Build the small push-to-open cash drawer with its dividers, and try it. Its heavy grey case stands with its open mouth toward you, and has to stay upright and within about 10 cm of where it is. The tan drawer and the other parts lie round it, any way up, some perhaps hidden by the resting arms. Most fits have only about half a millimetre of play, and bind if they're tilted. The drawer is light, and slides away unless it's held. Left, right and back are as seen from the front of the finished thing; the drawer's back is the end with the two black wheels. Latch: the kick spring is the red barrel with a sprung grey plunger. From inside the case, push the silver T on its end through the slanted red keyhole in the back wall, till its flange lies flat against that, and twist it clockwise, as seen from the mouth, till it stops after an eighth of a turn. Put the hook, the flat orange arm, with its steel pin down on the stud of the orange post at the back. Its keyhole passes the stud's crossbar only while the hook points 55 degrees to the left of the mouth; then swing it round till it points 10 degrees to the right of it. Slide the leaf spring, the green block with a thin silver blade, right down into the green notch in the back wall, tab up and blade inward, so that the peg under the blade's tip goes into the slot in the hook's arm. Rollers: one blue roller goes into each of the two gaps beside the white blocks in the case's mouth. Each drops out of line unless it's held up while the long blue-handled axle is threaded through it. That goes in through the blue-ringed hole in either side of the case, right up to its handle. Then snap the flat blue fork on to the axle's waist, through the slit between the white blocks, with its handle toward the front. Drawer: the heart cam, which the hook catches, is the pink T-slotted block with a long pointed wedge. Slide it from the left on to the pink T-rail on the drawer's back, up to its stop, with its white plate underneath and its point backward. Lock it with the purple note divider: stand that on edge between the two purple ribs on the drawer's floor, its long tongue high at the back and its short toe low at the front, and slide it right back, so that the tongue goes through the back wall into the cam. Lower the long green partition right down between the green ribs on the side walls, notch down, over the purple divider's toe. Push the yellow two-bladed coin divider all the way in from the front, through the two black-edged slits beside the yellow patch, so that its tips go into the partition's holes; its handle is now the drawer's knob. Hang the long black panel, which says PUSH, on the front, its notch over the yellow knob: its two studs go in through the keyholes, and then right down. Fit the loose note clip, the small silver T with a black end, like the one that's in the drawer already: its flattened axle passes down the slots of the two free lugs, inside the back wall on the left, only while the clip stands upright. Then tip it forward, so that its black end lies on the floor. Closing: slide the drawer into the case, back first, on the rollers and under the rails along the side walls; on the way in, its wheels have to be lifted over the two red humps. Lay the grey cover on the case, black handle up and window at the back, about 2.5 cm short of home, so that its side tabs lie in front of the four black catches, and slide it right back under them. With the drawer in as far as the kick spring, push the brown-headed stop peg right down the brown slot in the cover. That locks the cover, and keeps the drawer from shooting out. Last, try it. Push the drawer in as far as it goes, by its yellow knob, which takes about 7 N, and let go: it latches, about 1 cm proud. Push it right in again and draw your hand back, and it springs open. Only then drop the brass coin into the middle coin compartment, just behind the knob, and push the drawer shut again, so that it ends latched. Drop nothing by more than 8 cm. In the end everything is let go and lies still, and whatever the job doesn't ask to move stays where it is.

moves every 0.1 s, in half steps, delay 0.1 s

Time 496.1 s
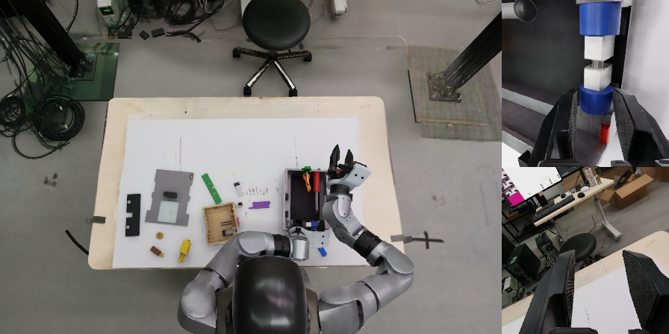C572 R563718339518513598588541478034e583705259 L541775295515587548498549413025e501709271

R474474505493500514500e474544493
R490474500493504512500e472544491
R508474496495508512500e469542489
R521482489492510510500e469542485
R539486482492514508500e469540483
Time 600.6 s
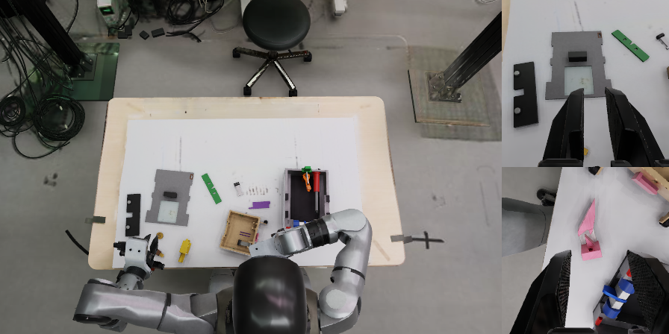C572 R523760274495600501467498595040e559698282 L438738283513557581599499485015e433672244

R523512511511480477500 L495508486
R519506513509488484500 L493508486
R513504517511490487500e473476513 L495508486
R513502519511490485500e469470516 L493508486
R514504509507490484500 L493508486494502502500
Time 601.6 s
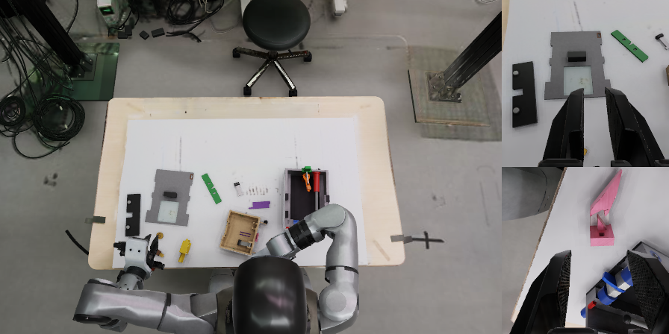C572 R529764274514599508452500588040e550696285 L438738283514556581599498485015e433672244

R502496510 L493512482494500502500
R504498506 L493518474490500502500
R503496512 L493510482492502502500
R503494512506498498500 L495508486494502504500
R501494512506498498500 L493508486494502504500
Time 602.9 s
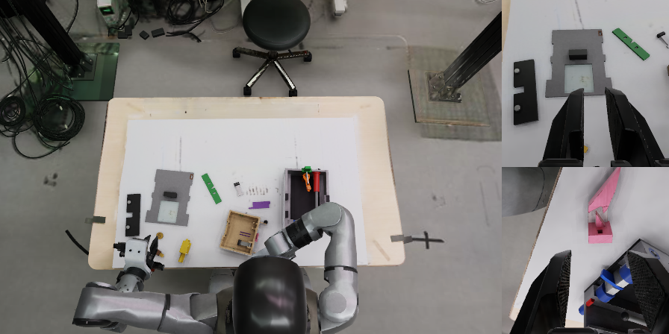C572 R529765275515599508452500588040e548694286 L438738282513558580599498485015e433672243

R502496510 L498502494
R500496510 L498502496
R500496506
R500498504
hold
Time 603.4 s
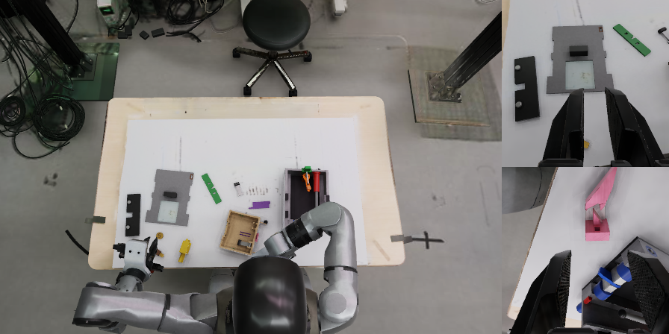C572 R529764275516598510451499587040e548694286 L438739281513559580599499485015e433672243

hold
hold
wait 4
R504516504500498500500
R506530506
R502530508502496502500
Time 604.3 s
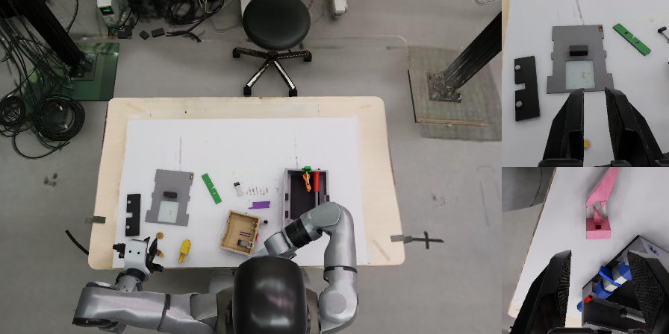C572 R530765276517598510451499587040e548694286 L438739281513559580599499484015e433672243

R502530504
R502528504500496502500e492502500
R502528504e492502500
R502520502
R502518502
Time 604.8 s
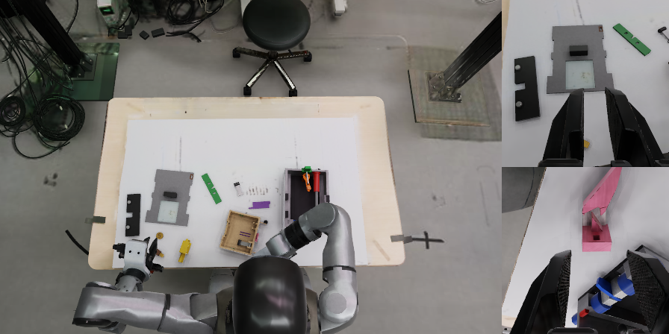C572 R530771277516598511449499586040e546695285 L438739281513559580599499484015e433672243

R502518502
R502516500
R502514500
R502516498
R500512498
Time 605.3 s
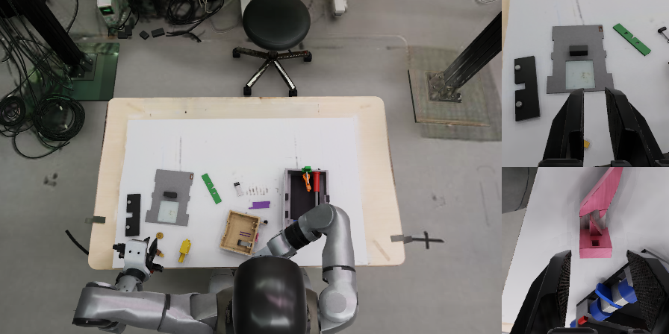C572 R531774278516598511449498586040e546696285 L438739281513559580599499484015e433672243

R500508498
R500504498
R500504498
R500504498
R500504498
R500504498
R500504498
R500502498
R500502496
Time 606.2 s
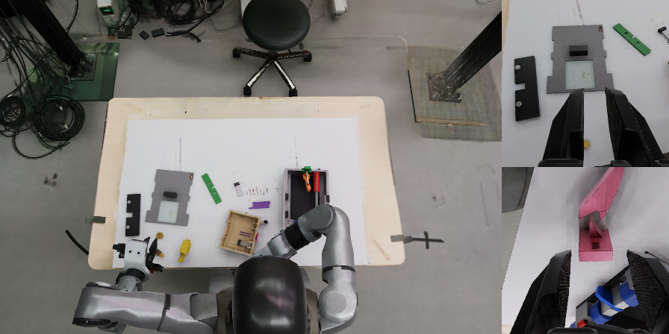C572 R531775278516598511449498586040e546697285 L438739281513559580599499484015e433672243

R500502496
R500502496
R500504496
R498504494498498500500
R498504494
R500504496
R500504496
R500504496
R500502496
hold
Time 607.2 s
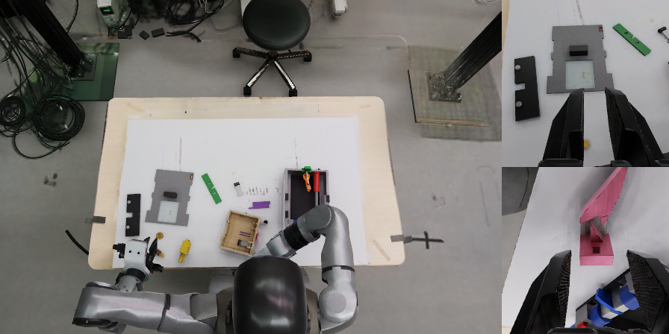C572 R531775277516598511449499586040e546697285 L438739281513559580599499484015e433672243

R502502498
hold
R500502496
hold
hold
R500502496
R500502496
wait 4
R500500502500498500460
R500500502500498500460
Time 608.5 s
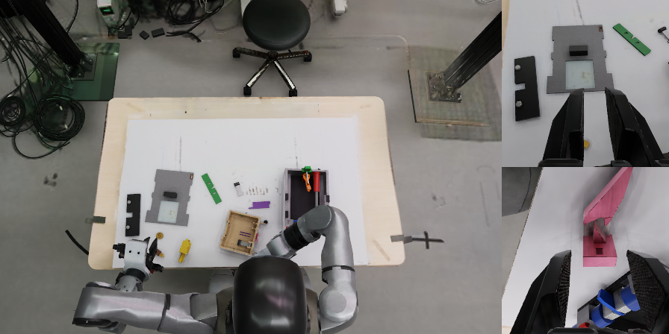C572 R531775277516598511449499586033e546697285 L438739281513559580599499484015e433672243

R500500502500500500474
R502500500500500500477
R502500502500500500477
R502500502500500500477
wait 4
R500480502 L480502503500514492485
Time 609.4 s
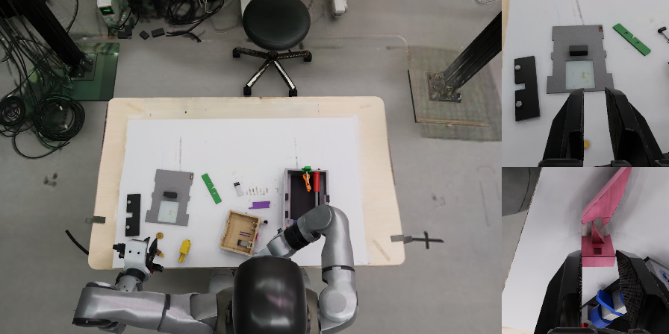C572 R531775277515598510448499585024e546696285 L438739281513559580599499484015e433672242

R498460502500498500490 L460506508499528486485
R494438510498488500490 L446508511499530486495
R491428516496478500490 L453506512499528488500
R489434517496476500490 L462504510498524490500
R487438517496468502490 L473508511494528492500
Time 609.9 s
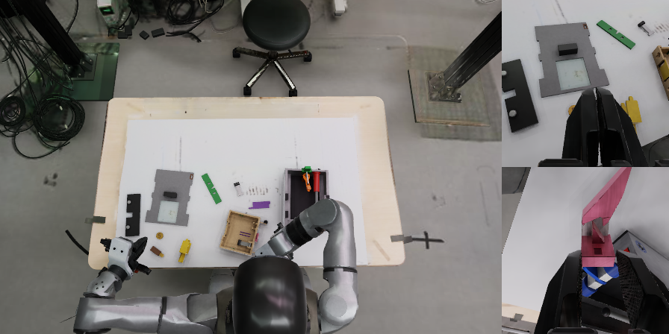C572 R530764281515598513441499581024e546686287 L432741282536557574593488465000e431676239

R487438521496460502490 L481510515492534492500
R485440523496454502490 L493516516490538494500
R485450519496452500490 L501518514488540497500
R487460517496452500490 L513522511484540499500
R487464519496452500490 L517522513484540501500
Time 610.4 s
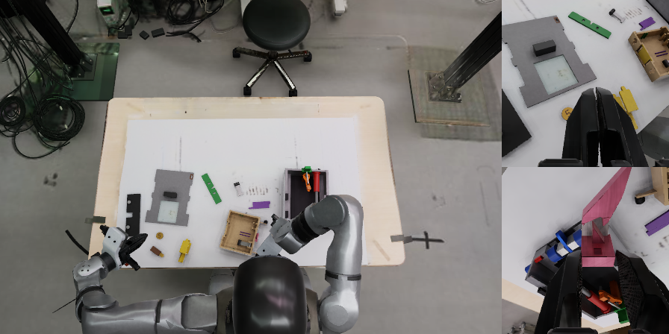C572 R528751287510598515420499560024e546669285 L433745284559557557578477442000e429686237

R487468519496452500490 L529526513482538503500
R487470519498452500490 L537530510482538503500
R487474521498454502490 L549532510480538505500
R487478521500456502490 L557532511480536505500
R491486516500470500490 L540522506486522505500
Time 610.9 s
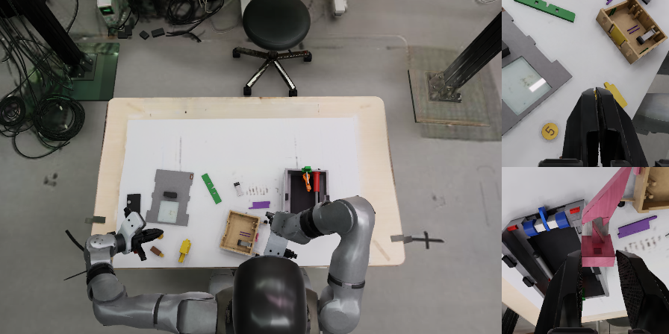C572 R525744290504599515404500528024e548660282 L443752287573562528556468424000e430696243

R491488514500472500490 L546520508488518505500
R491488516502472500490e514498497 L555520515488518505500
R491486518502470502490e516498497 L565520521488520503500
R487488517502470502490 L565522517488518505500
R487490515500468502490 L569522517488516505500
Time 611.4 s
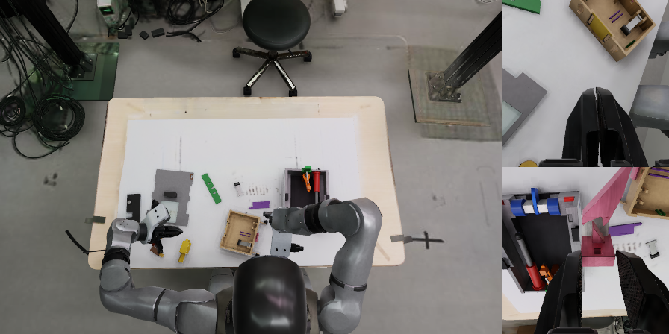C572 R524742292501599514400500506024e550659281 L456759287575566508544459420000e432699249

R487490517502470502490 L567518519490514504500
R489492517502468502490 L571518519490512504500
R489492517502468502490 L569516521490510504500
R489492517502470502490 L569514521492510504500
R489494515504470502490e506508504 L569512519494506504500
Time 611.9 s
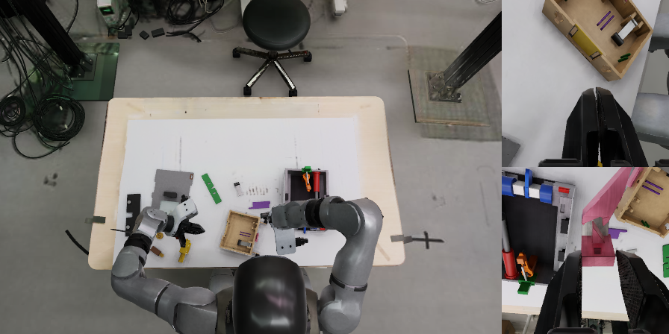C572 R522741293497599513402500482024e550658281 L471765288573568492536452420000e436703256

R487498515504468502490e504510504 L573512521496506504500e527528527
R485498513502468502490 L573508521496504502500e531528527
R487500515502468502490 L571506527498504502500
R484502511500468502490 L571506529498504504500
R486504511500470502490 L571506529498504502500
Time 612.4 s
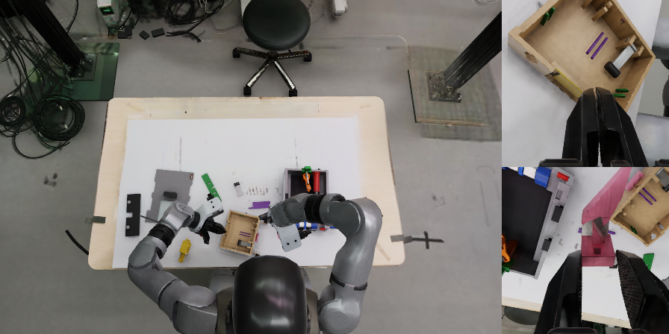C572 R520741295494599512410499457024e550660281 L490771289570569481531447422000e444710262

R484508509502464502490 L559516519
R484512509502460502490 L555520515502500502500
R482516509502454502490 L537508516
R482518509500454504490 L519496517
R482522507500454504490 L507486520506498498500
